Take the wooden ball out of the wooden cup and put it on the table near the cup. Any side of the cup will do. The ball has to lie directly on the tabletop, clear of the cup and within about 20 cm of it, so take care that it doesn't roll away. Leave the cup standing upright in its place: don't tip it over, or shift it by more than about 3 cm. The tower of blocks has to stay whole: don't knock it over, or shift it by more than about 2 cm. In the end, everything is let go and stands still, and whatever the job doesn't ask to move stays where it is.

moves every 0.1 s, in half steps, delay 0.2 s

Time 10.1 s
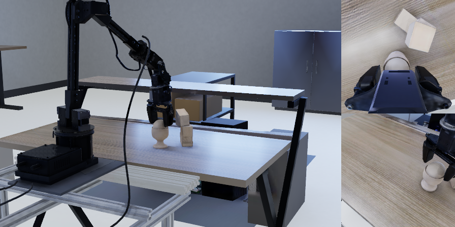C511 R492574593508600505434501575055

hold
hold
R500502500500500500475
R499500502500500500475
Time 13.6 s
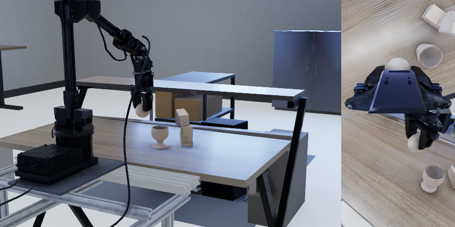C511 R479565604506600508438498578040

R489556501
R493554496
R495546495496498501490
R495540495
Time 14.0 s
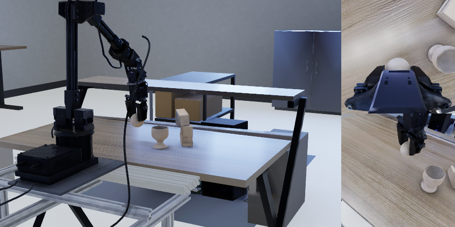C511 R474573608507599509436498577040

R495530495
R495526496
R497526497
R497528495
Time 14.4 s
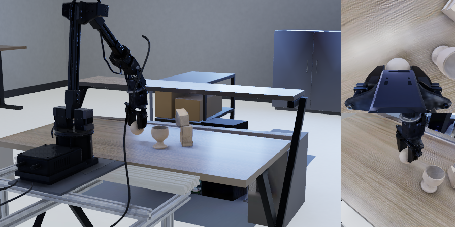C511 R474579608507599508436498577040

R495528495
R495526495
R495522495
R495516495
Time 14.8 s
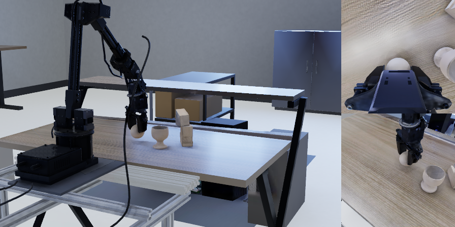C511 R474581608507599508436498577040

R497512497
R497510497
R495512495
R495512495
R497508497
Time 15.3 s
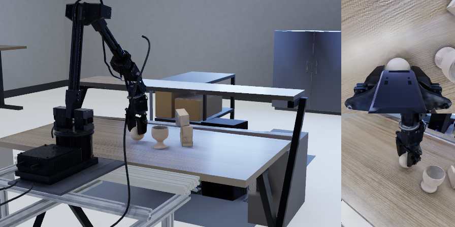C511 R474583608507599508436498577040

hold
hold
hold
hold
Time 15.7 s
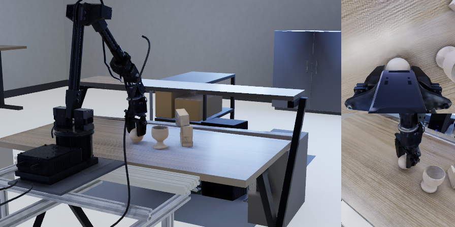C511 R474584607506600507436499577040

R500500500500500500517
R500500500500500500517
R500500500500500500512
hold
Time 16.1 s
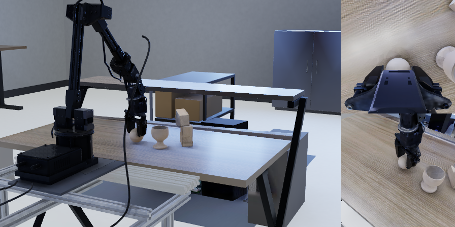C511 R474584607506600507436499577049

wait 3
R501468502
R503436505
R498412499
R499386504505500497500
